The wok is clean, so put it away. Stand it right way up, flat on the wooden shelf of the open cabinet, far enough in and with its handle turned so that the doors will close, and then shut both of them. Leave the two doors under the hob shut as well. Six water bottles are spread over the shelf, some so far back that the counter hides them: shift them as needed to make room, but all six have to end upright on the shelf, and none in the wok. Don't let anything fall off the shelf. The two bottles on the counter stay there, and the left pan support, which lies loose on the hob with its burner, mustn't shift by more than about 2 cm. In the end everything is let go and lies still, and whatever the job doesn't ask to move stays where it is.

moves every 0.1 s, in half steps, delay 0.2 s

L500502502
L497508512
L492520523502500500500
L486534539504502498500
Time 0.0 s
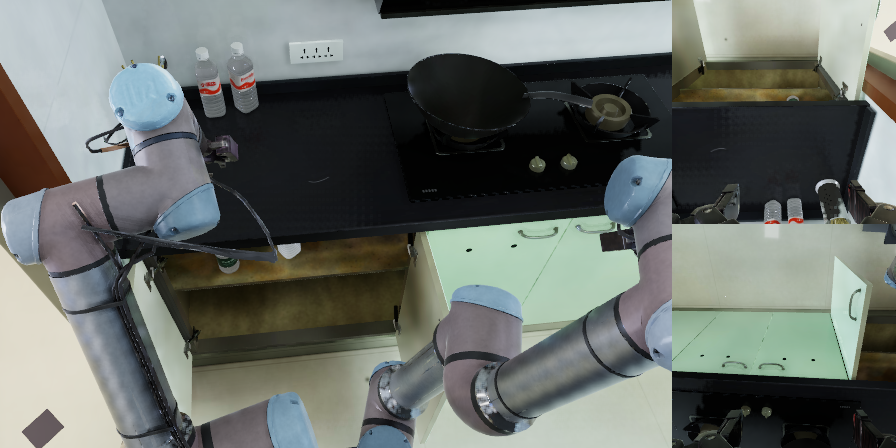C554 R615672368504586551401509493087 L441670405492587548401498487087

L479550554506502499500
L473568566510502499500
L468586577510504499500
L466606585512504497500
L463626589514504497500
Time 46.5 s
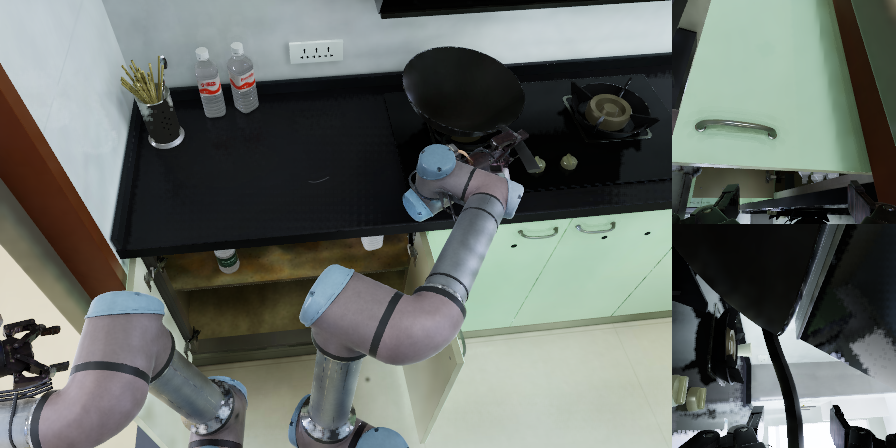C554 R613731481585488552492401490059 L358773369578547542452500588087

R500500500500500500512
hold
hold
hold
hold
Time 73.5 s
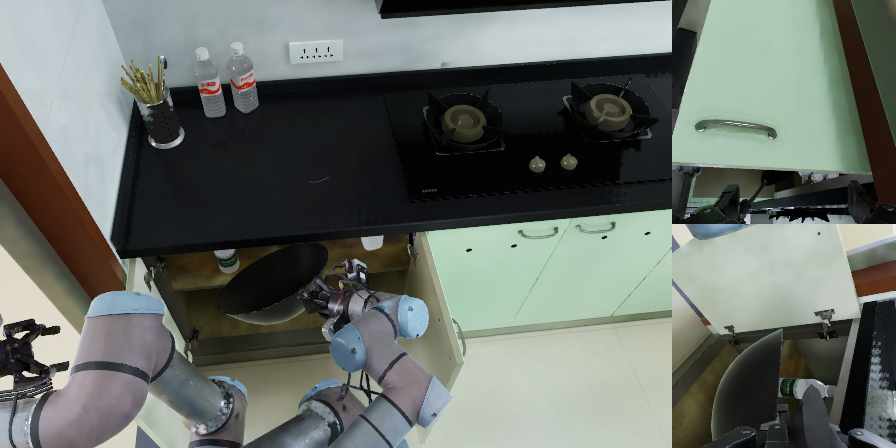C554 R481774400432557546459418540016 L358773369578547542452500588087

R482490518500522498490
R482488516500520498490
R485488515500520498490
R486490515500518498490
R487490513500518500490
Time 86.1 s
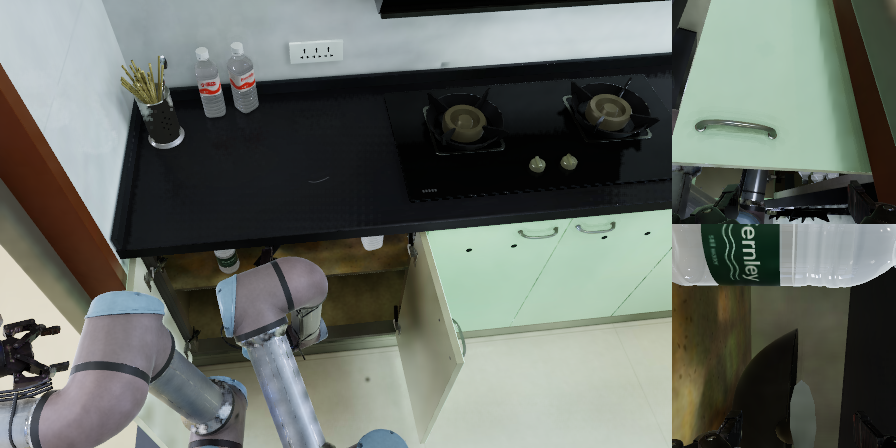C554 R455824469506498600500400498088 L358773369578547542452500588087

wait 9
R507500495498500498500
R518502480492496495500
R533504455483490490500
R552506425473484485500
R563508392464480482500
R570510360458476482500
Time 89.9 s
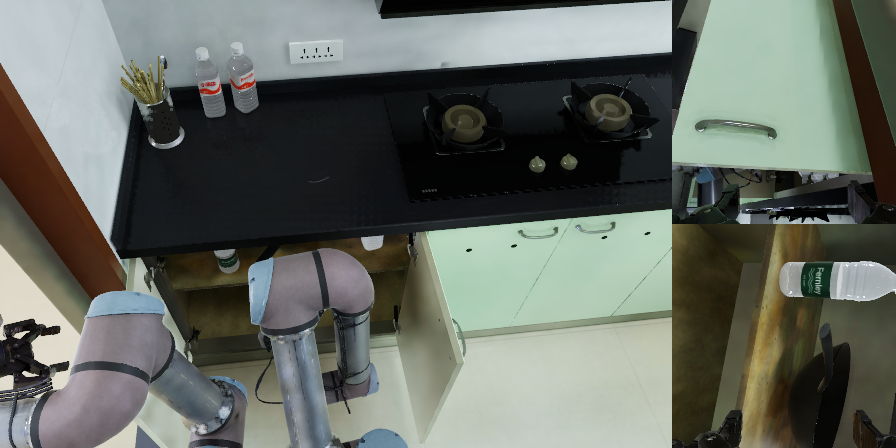C554 R469825434486536592479408533088 L358773369578547542452500588087

R498460524487476465500
R500454520486474462500
R501450512486470460500
R502444504484468460500
R505442494484466460500
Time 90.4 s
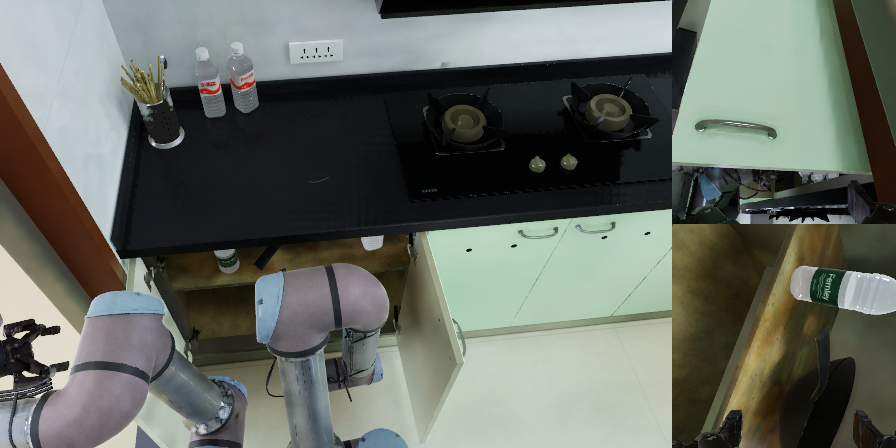C554 R469819438483544588460415535088 L358773369578547542452500588087

R506438484484464462500
R505438474486462462500
R506438462485462464500
R505438452487460467500
R504440442487460469500
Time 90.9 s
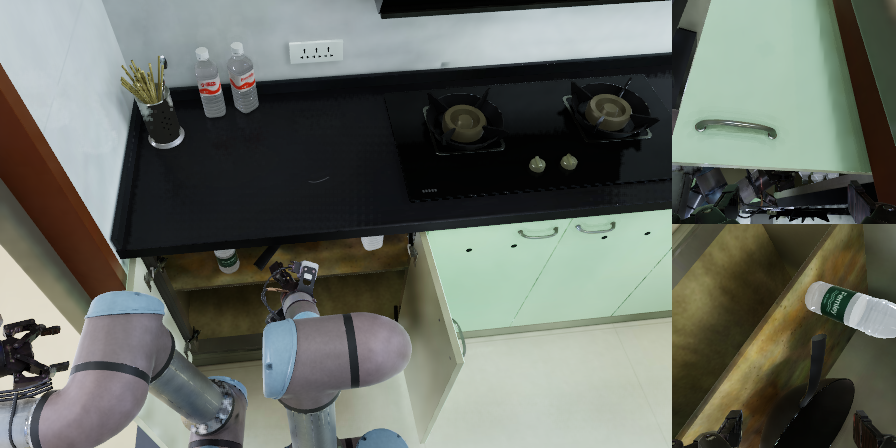C554 R469811437478556580438429533088 L358773369578547542452500588087

R504444436489460473500
R503448430488462475500
R501452426490462477500
R499456424492464479500
R497460423494466483500
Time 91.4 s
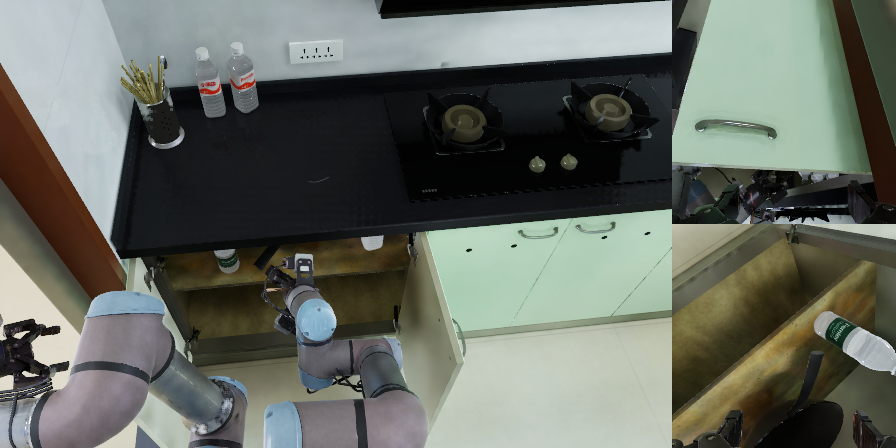C554 R470802429472565571422442522088 L358773369578547542452500588087

R495466427493470485500
R495472433495474489500
R496478441497478492500
R497482453497482494500
R497488466498488496500
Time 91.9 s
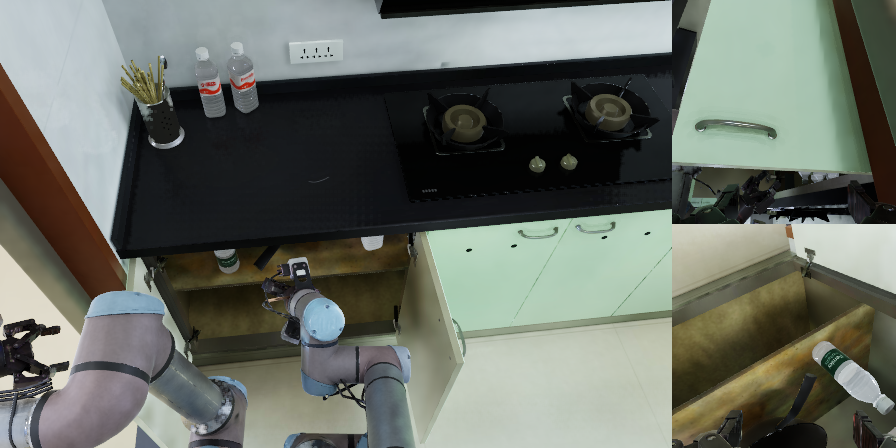C554 R470796417467570563414450510088 L358773369578547542452500588087

R498492478498492496500
R497496488
R499496494
hold
hold
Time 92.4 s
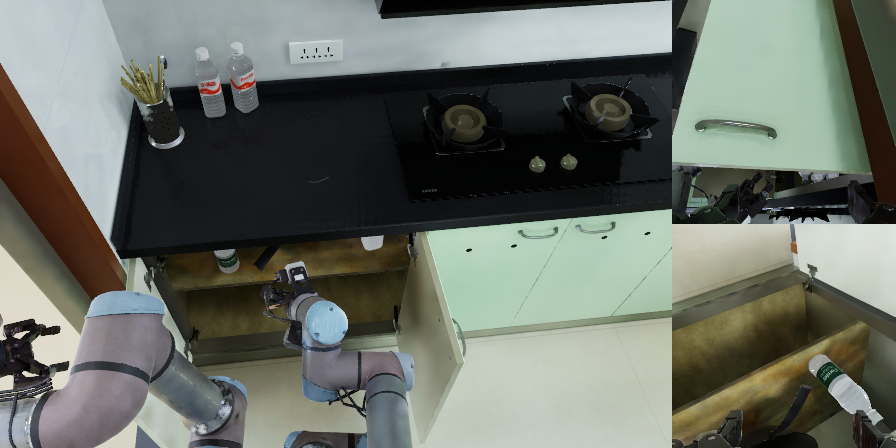C554 R469795412465572560412452505088 L358773369578547542452500588087

hold
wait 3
R502500502
R511500509500498498500
R525498516499496494500
R540494526495494487500
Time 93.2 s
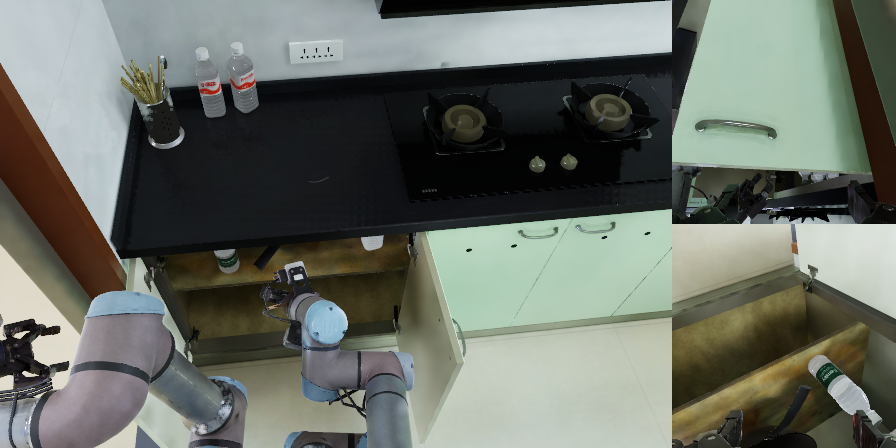C554 R469794412465572560412453505088 L358773369578547542452500588087

R557492534494492483500
R574486541490488479500
R592482543488484475500
R606476545487482473500
R619470540487478473500
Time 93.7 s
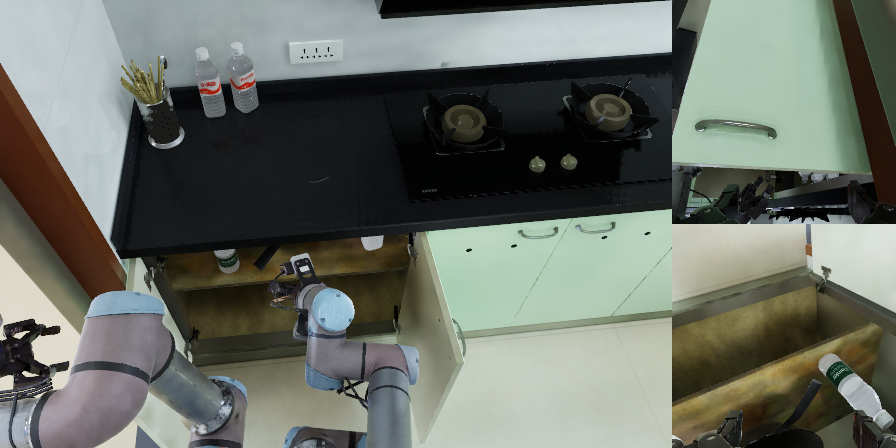C554 R476793416468575557409459503088 L358773369578547542452500588087

R629464533484474474500
R636458523482472476500
R639452514482470478500
R639444502482468482500
R636438489483466486500
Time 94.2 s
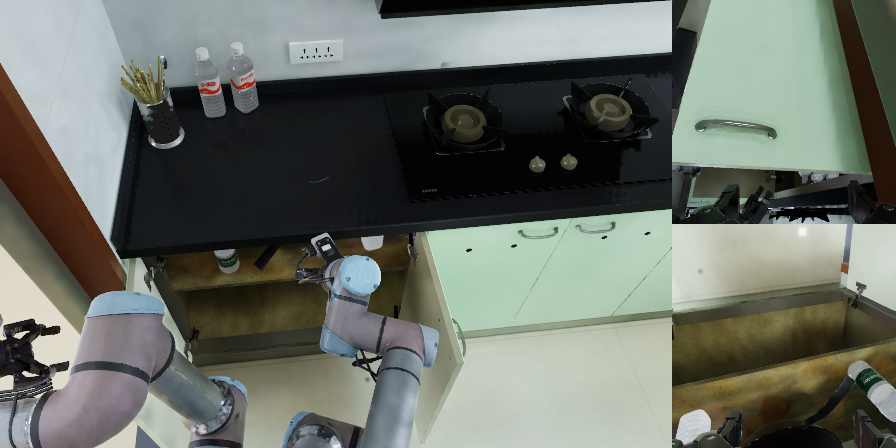C554 R493788422473584548404473494088 L358773369578547542452500588087

R631432477485466490500
R622428466486464495500
R613426457488466497500
R601424452492466501500
R587424448494468503500
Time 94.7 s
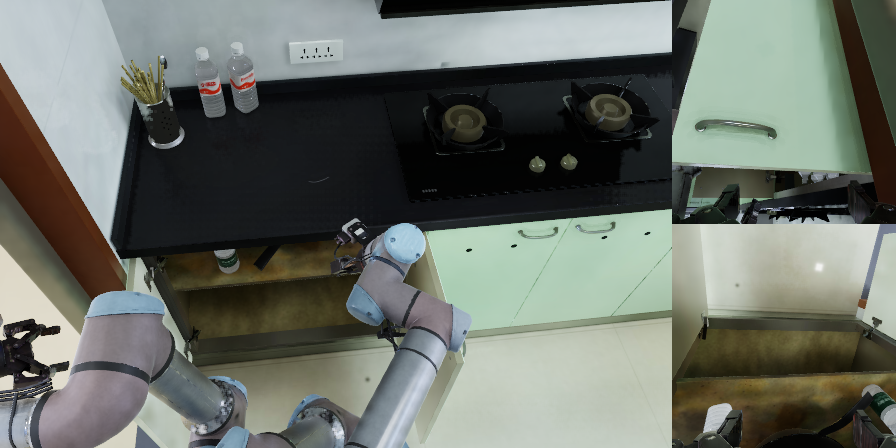C554 R514779420472589535405479479088 L358773369578547542452500588087

R576426447495470506500
R563430450497474508500
R551436453499478508500
R540444460501480508500
R529454467501484506500
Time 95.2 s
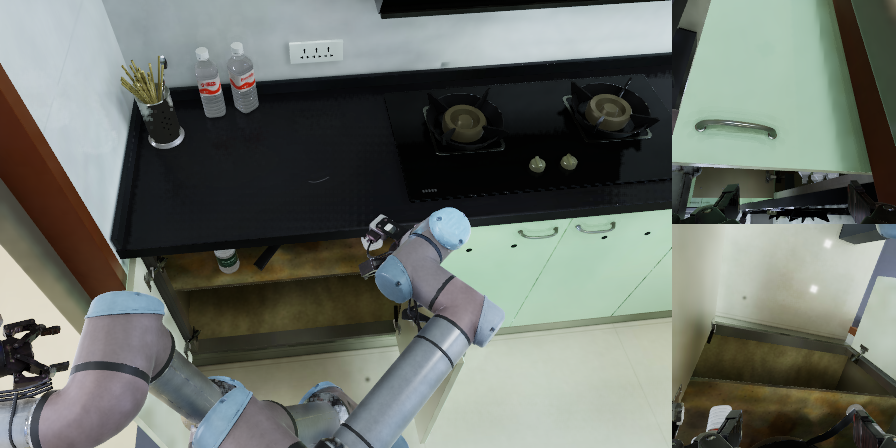C554 R527768413466590527410477464088 L358773369578547542452500588087

R520466476501490506500
R514478485502494504500
R507488493
R504494496
hold
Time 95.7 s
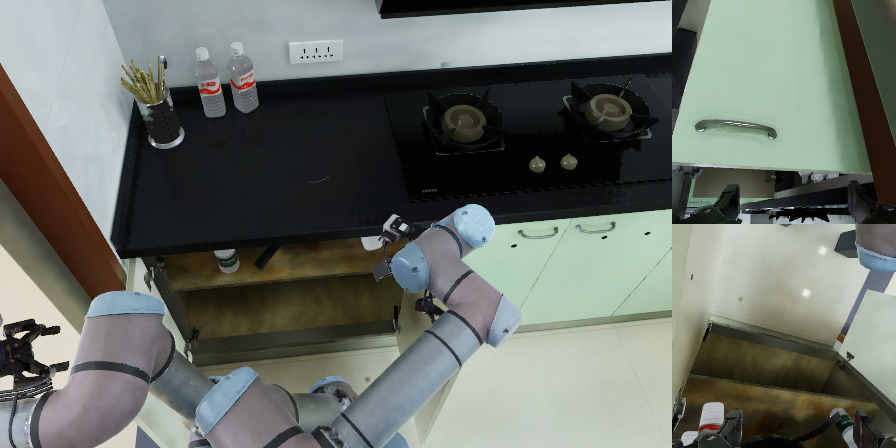C554 R531761408461589525413474457088 L358773369578547542452500588087

hold
hold
hold
hold
R502502500
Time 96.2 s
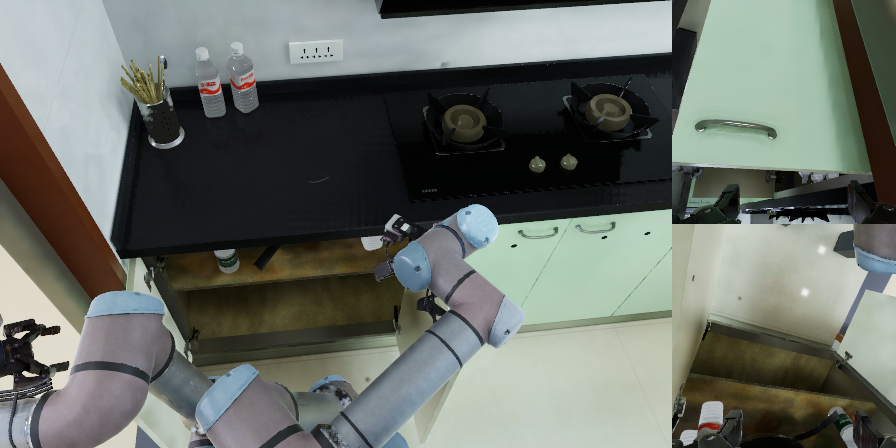C554 R531761408461589525414474457088 L358773369578547542452500588087

R506504501500494500500
R514506503500488502500
R522508504500480504500
R532510505501474506500
R542512506501466508500
R552514507503460512500
R560516508505454515500
R568520507508450519500
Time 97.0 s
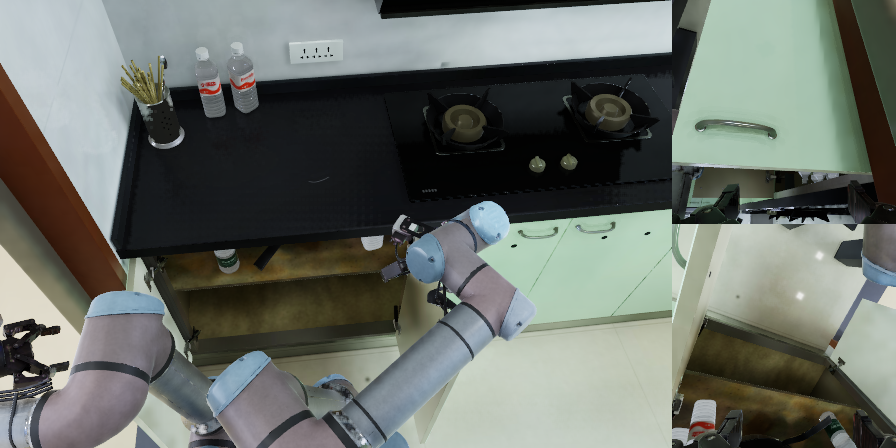C554 R535762409456587521420472448088 L358773369578547542452500588087

R574522505512446523500
R580524504515442528500
R584526504519442530500
R588528503523442532500
R590530501527442535500
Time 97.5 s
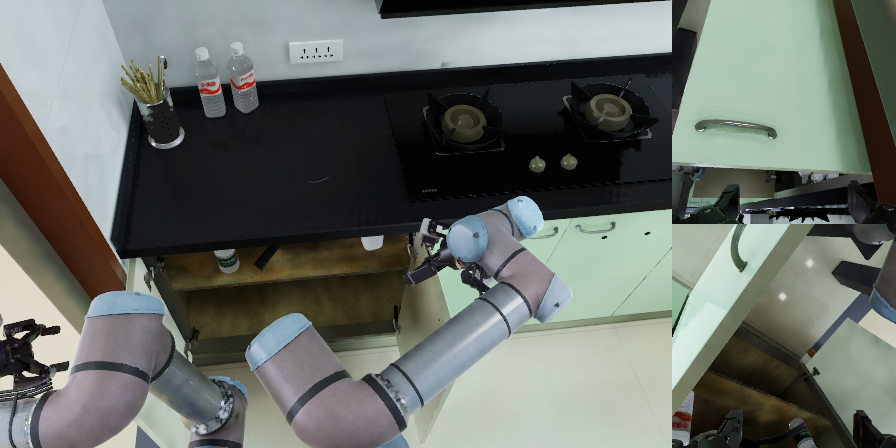C554 R545765410443581511439467427088 L358773369578547542452500588087

R591530499531444537500
R591530497534448540500
R589532495538452540500
R585532492540456540500
R581530492540460540500
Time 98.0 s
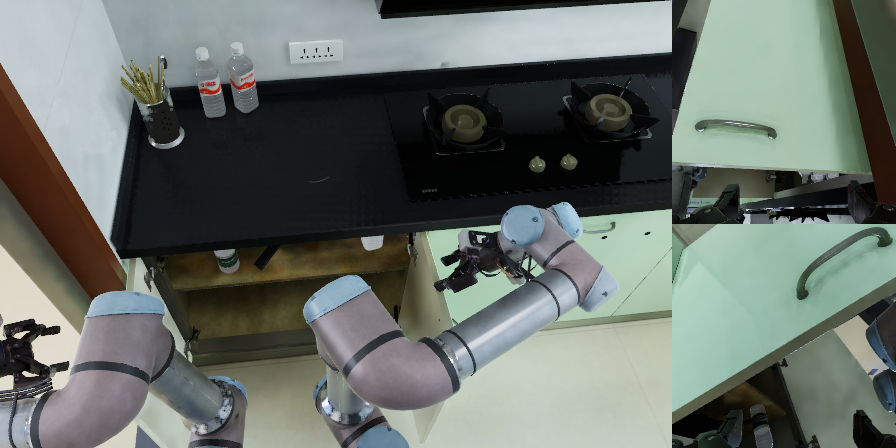C554 R559769410427568502470471409088 L358773369578547542452500588087

R577530492538464538500
R571528491537470536500
R563526490535474532500
R553522491531480527500
R543518492526484521500
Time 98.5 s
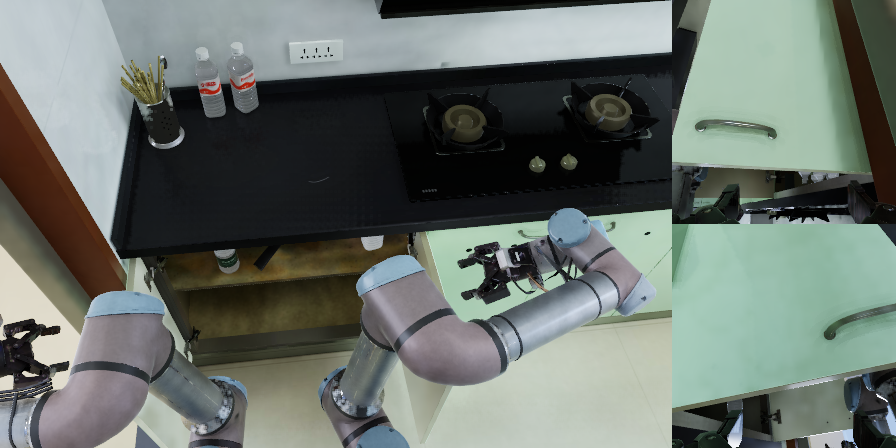C554 R571774409415552498494487401088 L358773369578547542452500588087

R531512495519490516500
R519508496511494509500
R510504497505496507500
R504502498
hold
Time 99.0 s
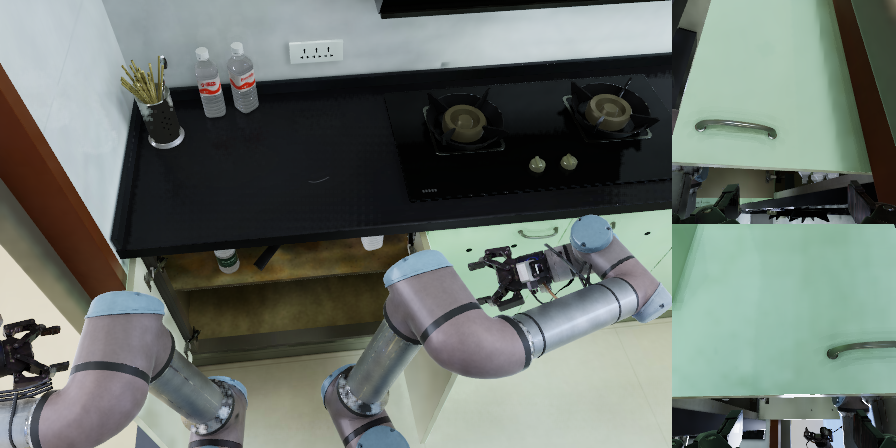C554 R577776408410543498502499400088 L358773369578547542452500588087

hold
hold
hold
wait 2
R497510506500494502460
R493520511499488506460
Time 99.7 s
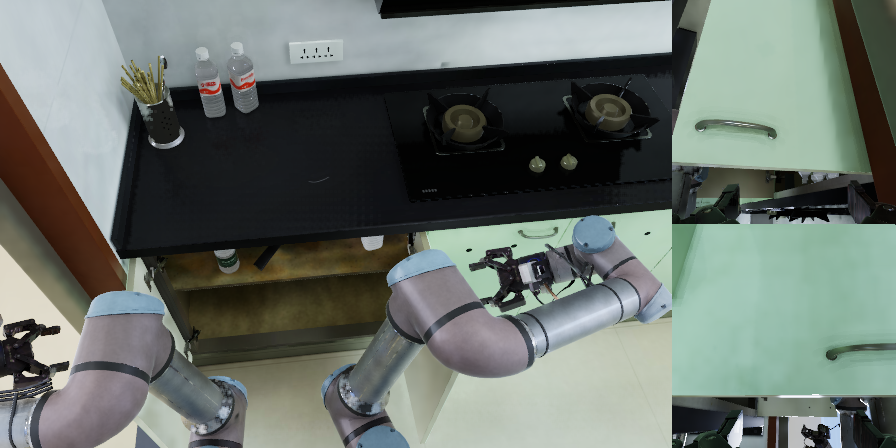C554 R577776408409542497503500400088 L358773369578547542452500588087

R492524515499486508460
R488530517499482510490
R486532519499480512460
R486532519499480512460
R484534519499480512460
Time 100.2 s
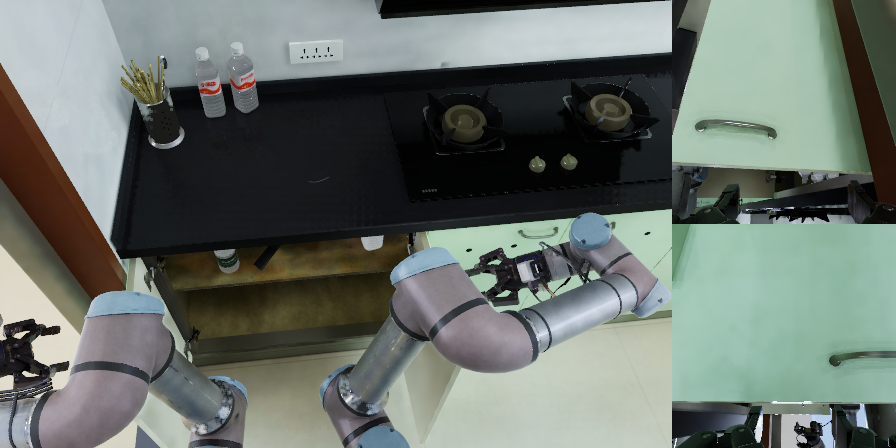C554 R577779409408539492508499400053 L358773369578547542452500588087

R482534518499480512460
R482532518499482512461
R478532516499482510476
R476532516499482510490
R477530514499482510492
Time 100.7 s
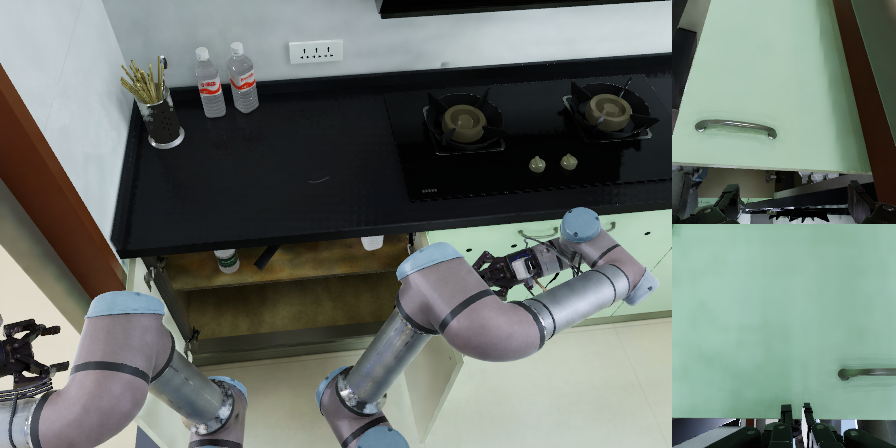C554 R574784412407533482519500402009 L358773369578547542452500588087

R473528511497484510500
R469528511497486508500
R469524509497488508500
R465522507497490506500
R460522502499492506500
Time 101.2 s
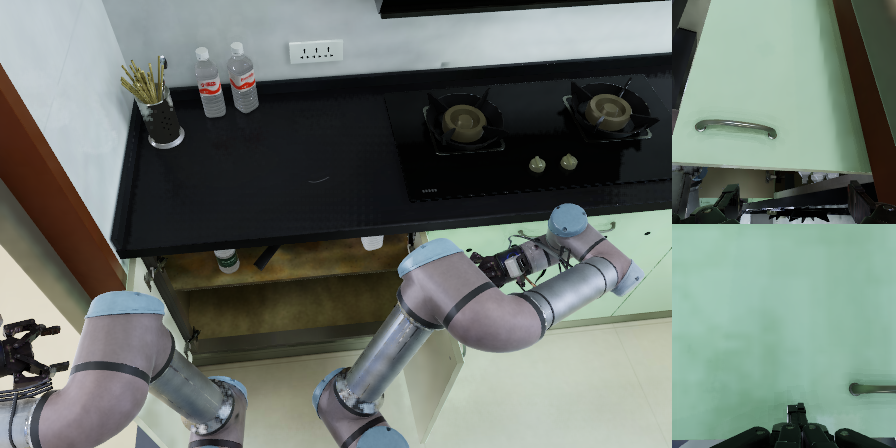C554 R571789414408529474527500404000 L358773369578547542452500588087

R462518500500494504500
R458514500500498498500
R456510500503504490500
R458504500503508486500
R456502500506512482500
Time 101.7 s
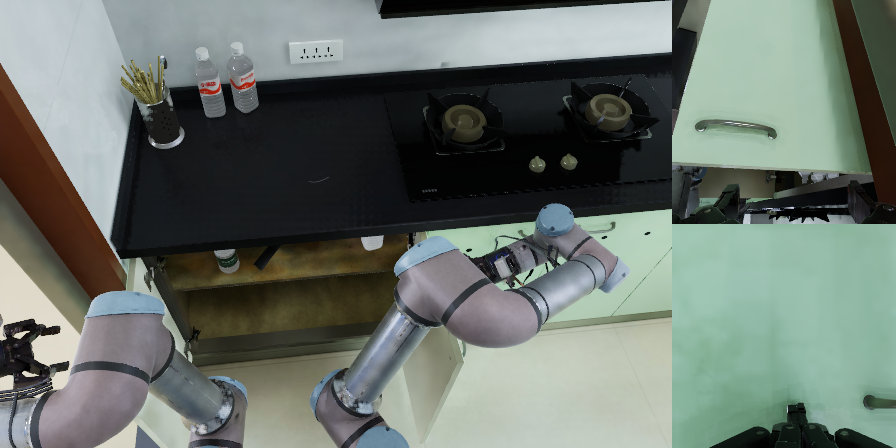C554 R565792414408526470531500405000 L358773369578547542452500588087

R454502501506514480500
R458500502506514482500
R456500502506516480500
R453500503504518480500
R457500504504516482500
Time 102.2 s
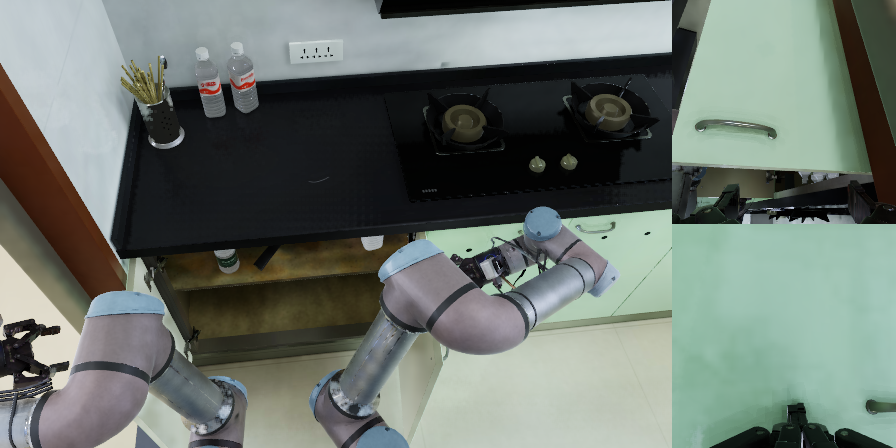C554 R559792414409535476526500403000 L358773369578547542452500588087

R455502506504518482500
R455502508504520482500
R457502508504518484500
R455502510504520484500
R455502512502522484500
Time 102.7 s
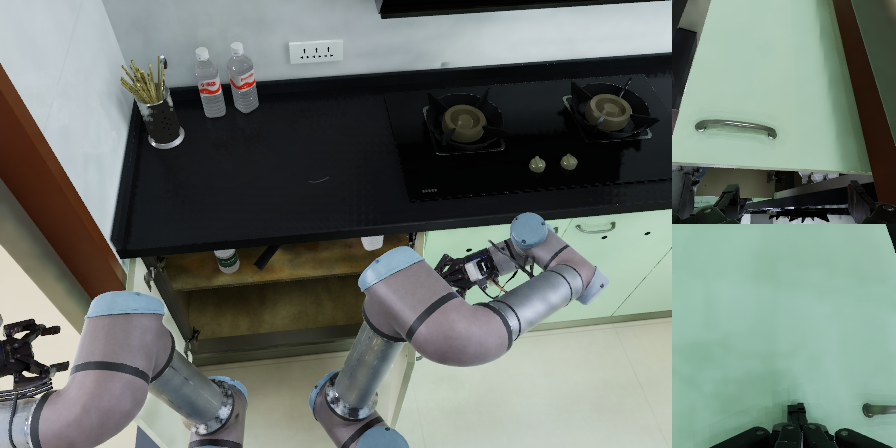C554 R552792415411543485517500401000 L358773369578547542452500588087

R457502510502520484500
R457502512502522484500
R456502514502522484500
R458502514501522486500
R458504516501524488500
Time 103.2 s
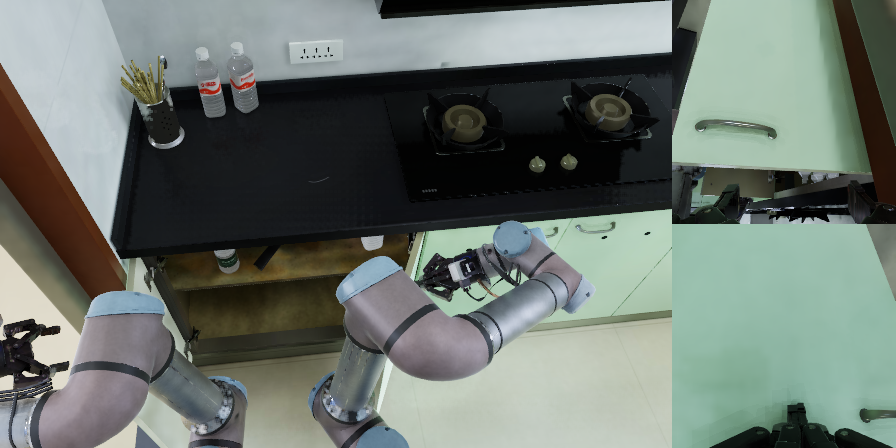C554 R546793417414551494506499400000 L358773369578547542452500588087

R458504518501526488500
R460504516501524488500
R460504520499526488500
R458504520499526490500
R462504520499524490500
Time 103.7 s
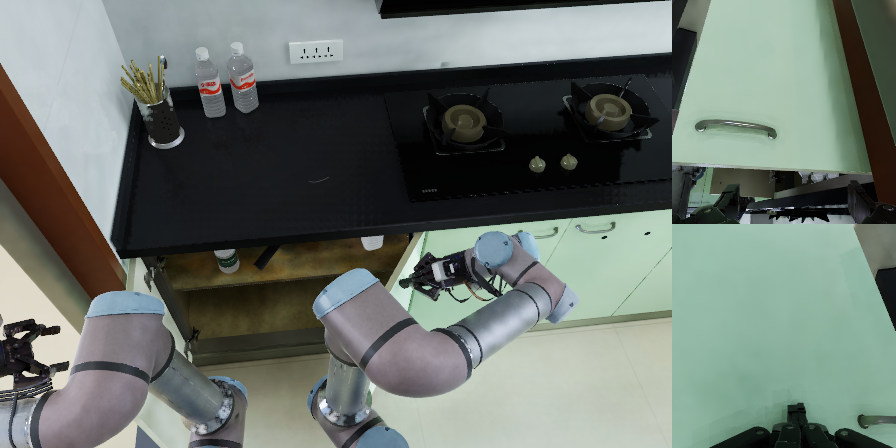C554 R540793419418557505494500400000 L358773369578547542452500588087

R462504522499526492500
R461504524499528492500
R464504523499526492500
R463506525499528492500
R463506527499530492500
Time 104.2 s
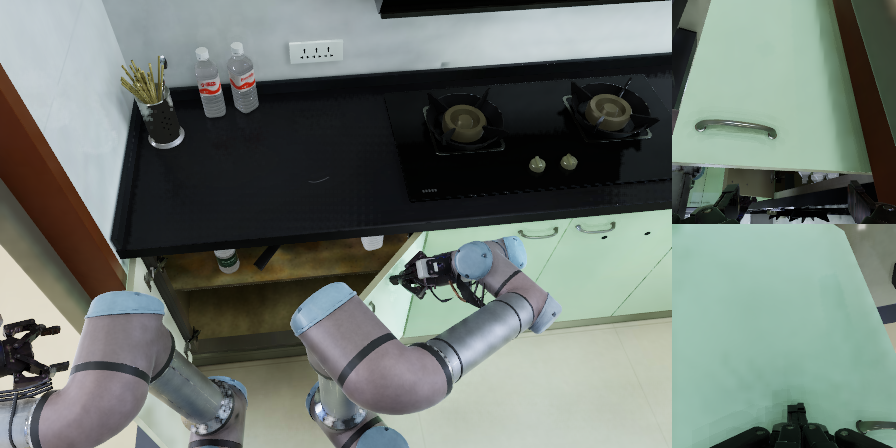C554 R535794422422561515480499402000 L358773369578547542452500588087

R465506525499528494500
R465506529499530494500
R465506529498532496500
R467506529498530496500
R467506531498530496500
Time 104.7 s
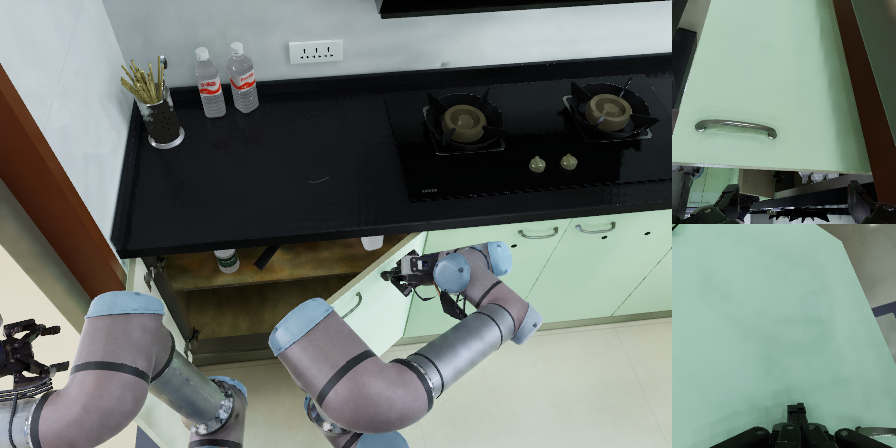C554 R530795426428564526466499406000 L358773369578547542452500588087

R467506531500532496500
R469504529500530496500
R469506531500532498500
R471506533500532498500
R473506531500532500500
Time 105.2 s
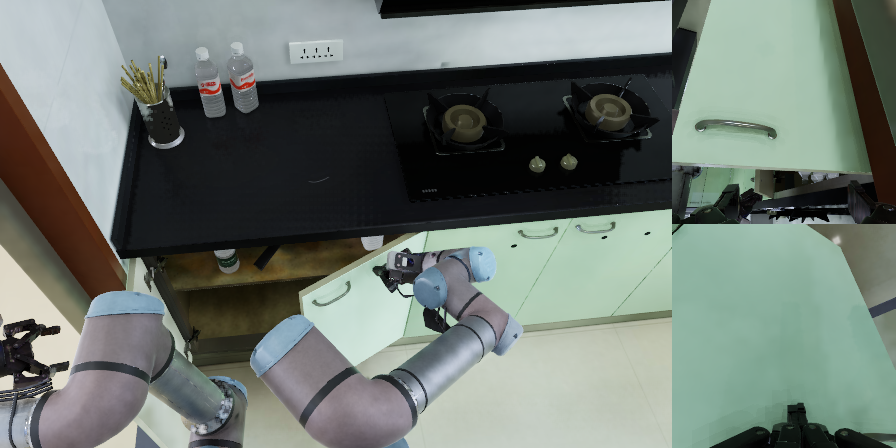C554 R525796431434566536451500413000 L358773369578547542452500588087

R475506532500530500500
R477506530500530500500
R477504530500528500500
R479504526500526500500
R482504524502524500500
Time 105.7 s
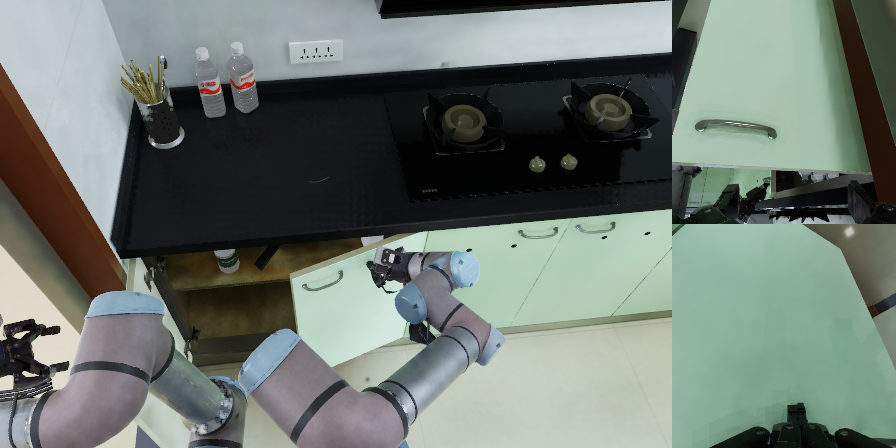C554 R521797436442567546438500422000 L358773369578547542452500588087

R484504523502522500500
R486504521502520500500
R486502519502518500500
R488502517500516500500
R491504513500512500500
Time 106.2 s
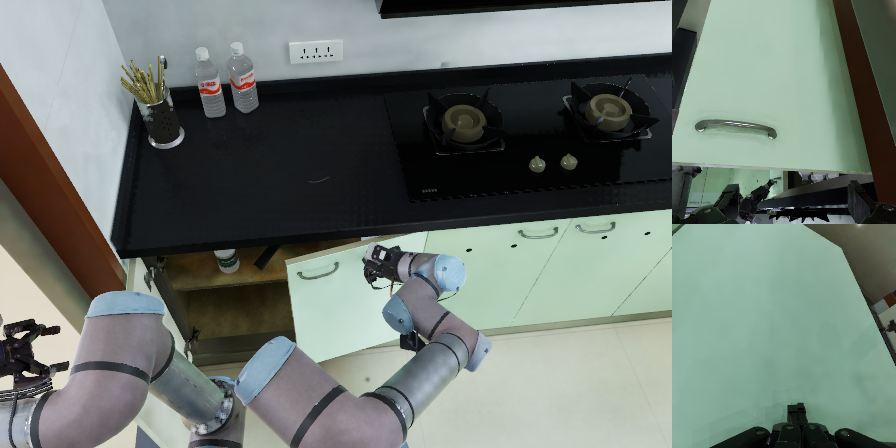C554 R519798439448567553428500430000 L358773369578547542452500588087

R493504511500510500500
R493504509500510500500
R493504509500510500500
R493504509500510502500
R493504509500508502500
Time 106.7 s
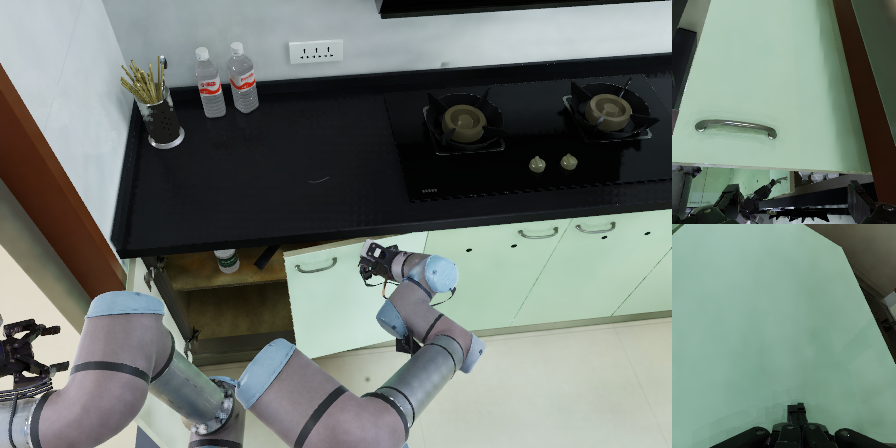C554 R518798442452567557424500435000 L358773369578547542452500588087

R493502507502508502500
R495502508502508500500
R495502508502508500500
R495502508500506500500
R495504506500506500500
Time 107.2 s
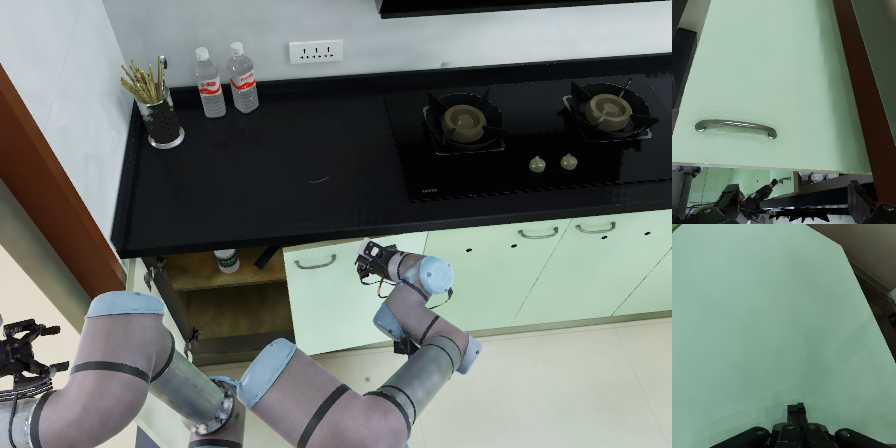C554 R517798443454566559421500439000 L358773369578547542452500588087

R495504506500506500500
R495504506
R495502506500506500500
R495502506500506500500
R495502506500506500500
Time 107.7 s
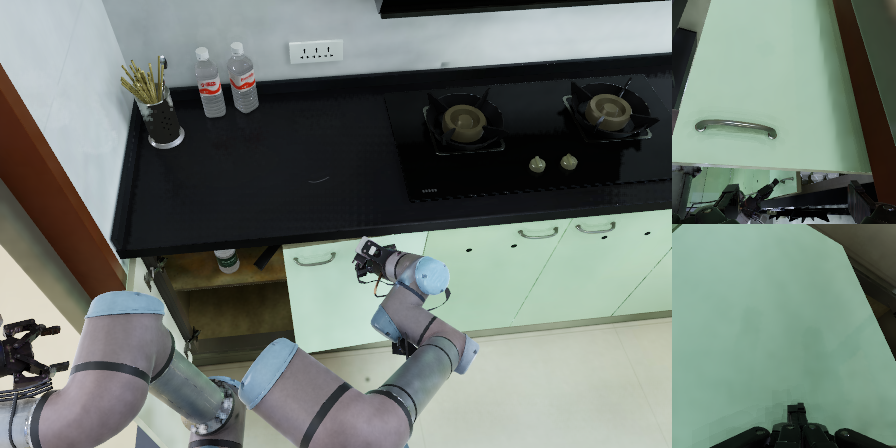C554 R517799444456566561419500441000 L358773369578547542452500588087

R495502506500506500500
R496502504
R496502502
hold
hold
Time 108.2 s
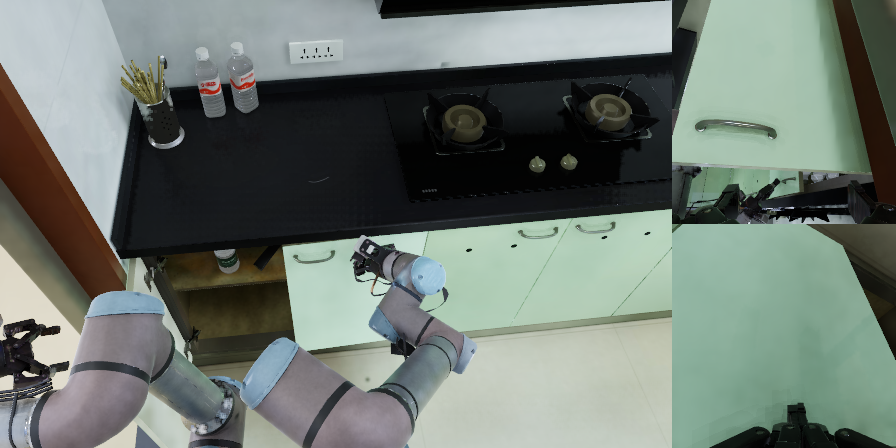C554 R516799445458566562417500444000 L358773369578547542452500588087

hold
hold
hold
hold
R500500502
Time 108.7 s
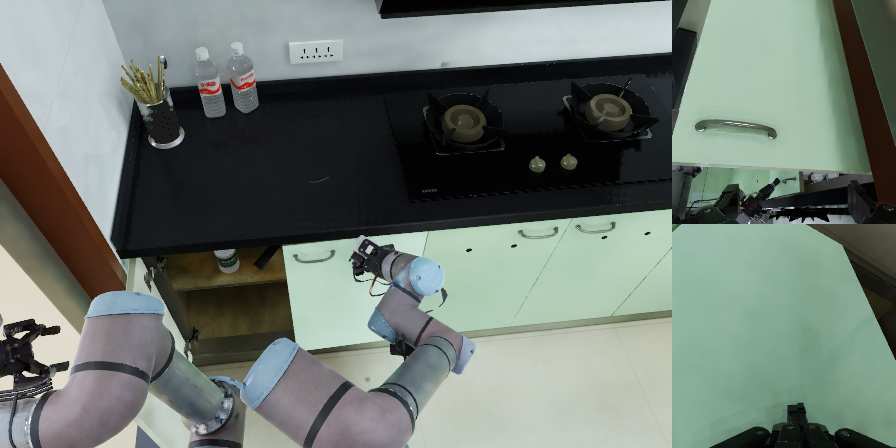C554 R516799445458566562417500444000 L358773369578547542452500588087

R502500504
R501500506
R501498506
R501498508
R501496508
R501498506
R502498504
R502498504
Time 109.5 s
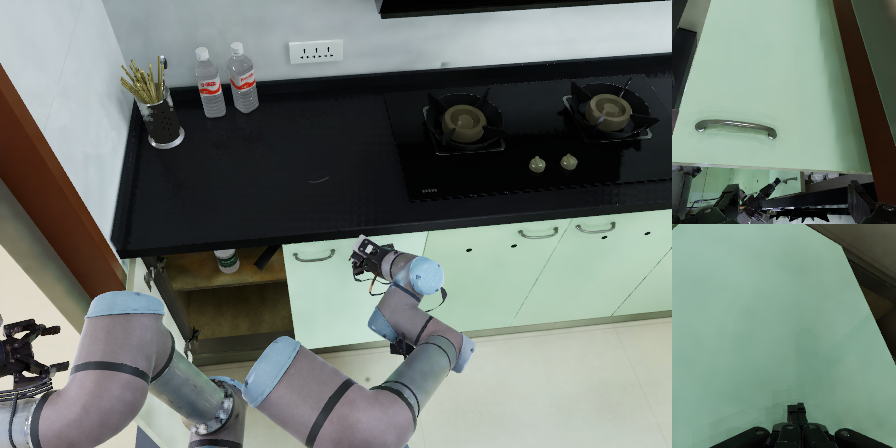C554 R516799446458566562417500444000 L358773369578547542452500588087

R502498502
R510492497
R517486490
R526482482
R526482480
R528480479
R528480477
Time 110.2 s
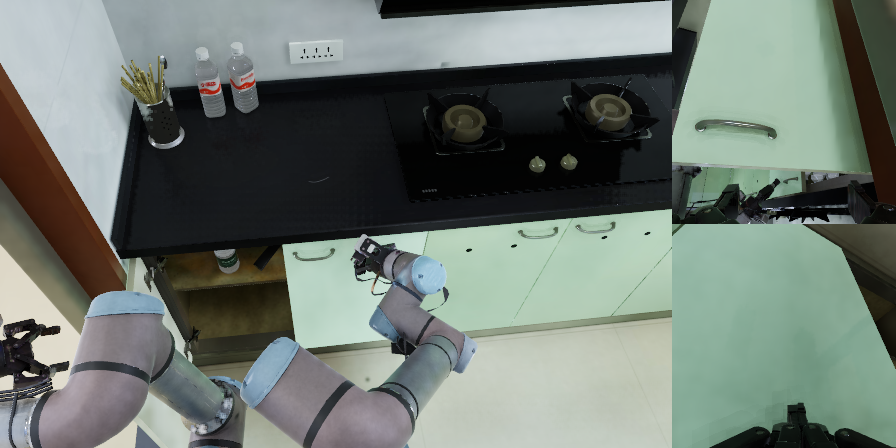C554 R517798445458566562417500444000 L358773369578547542452500588087

R530480477
R528480479
R528482481502502500540
R526482480502502500540
R524484482502500500540
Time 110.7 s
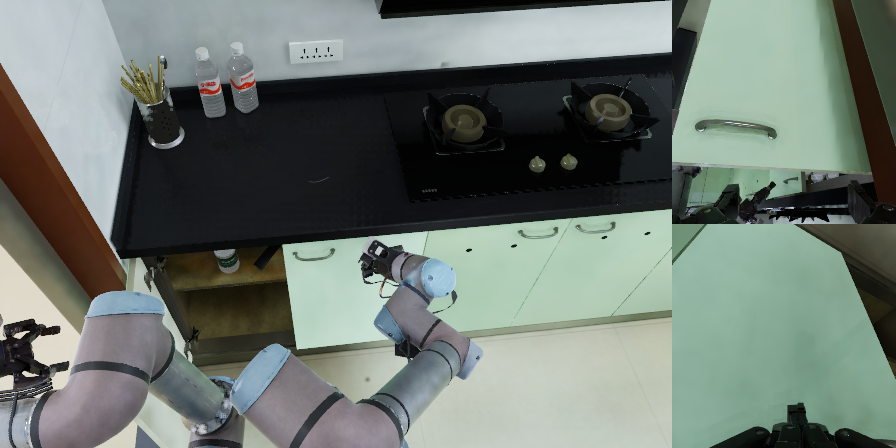C554 R521796442458566562417500444000 L358773369578547542452500588087

R522486484500500500540
R519486486500500500540
R517488486500500500540
R515490489500500500540
R513490489500500500540
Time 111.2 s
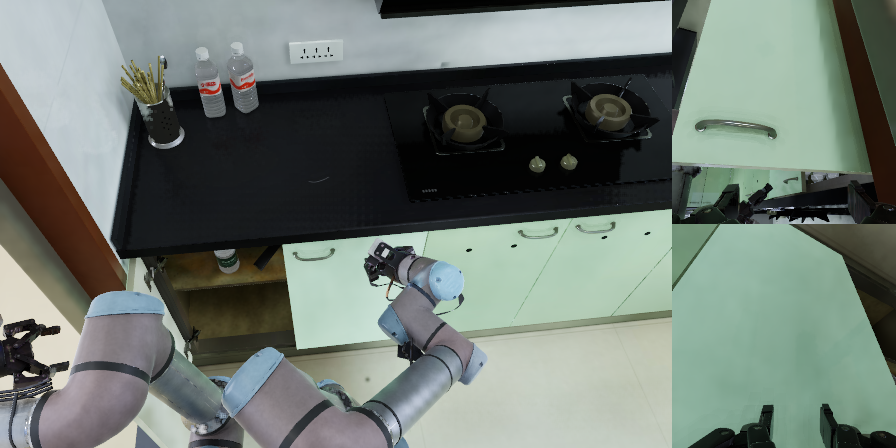C554 R525794439458566563417500444040 L358773369578547542452500588087

R513490491500500500538
R511492491500500500524
R511492491500500502510
R511492493500500502508
R509492493
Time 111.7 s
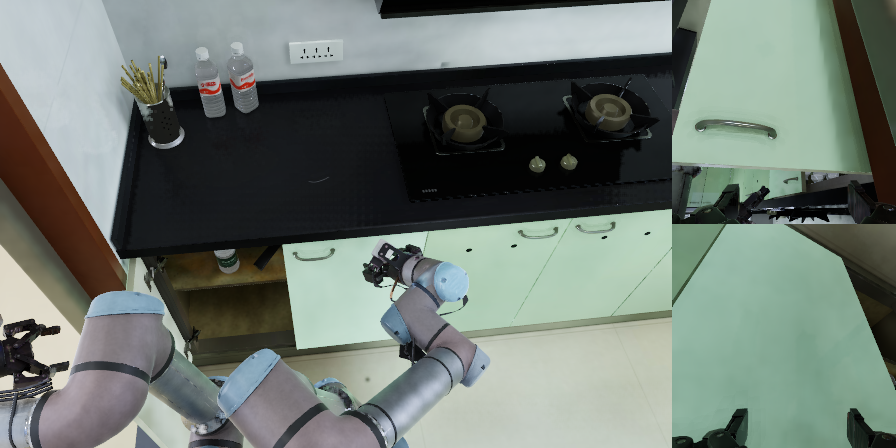C554 R527792438458566562417500444083 L358773369578547542452500588087

R509492495
R509494495
R509494495
R507494495
R507494495
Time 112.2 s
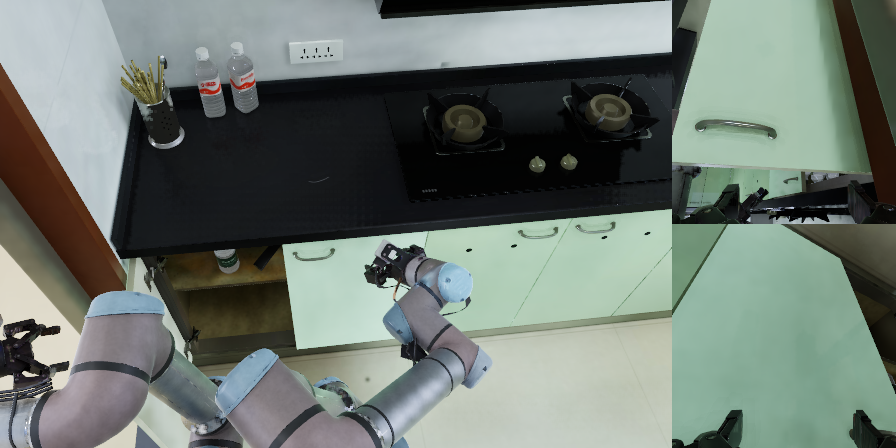C554 R528792437458566562417499444087 L358773369578547542452500588087

R507494495
R507494495
R507494495
R507494495
R507494495
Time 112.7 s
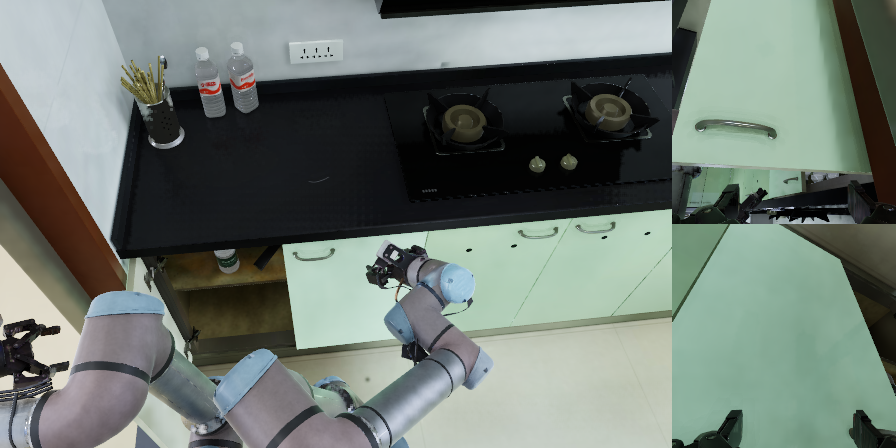C554 R529791436458566562417499444087 L358773369578547542452500588087

R506496497
R506496497
R504498498
R502498498
hold
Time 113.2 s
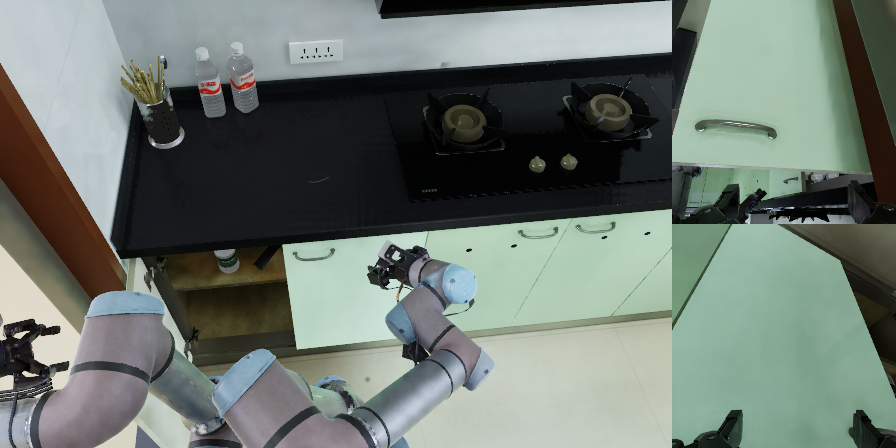C554 R530791435458566562417499444087 L358773369578547542452500588087

hold
R504498500
R514496501498498498500
R530494501496496498500
R550490501494492497500
R568488499490488497500
R585482494488484497500
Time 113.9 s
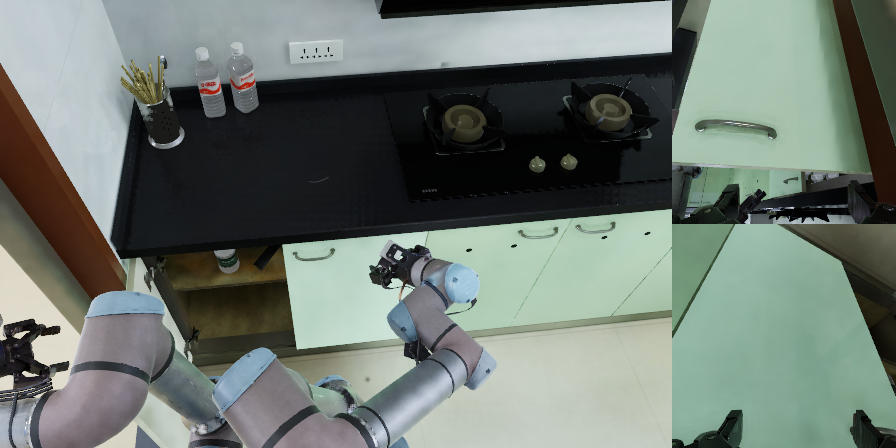C554 R531790435458566562417500444087 L358773369578547542452500588087

R597476489486480499500
R608470482486476501500
R613464473486474503500
R616456465487470507500
R615448455491468509500
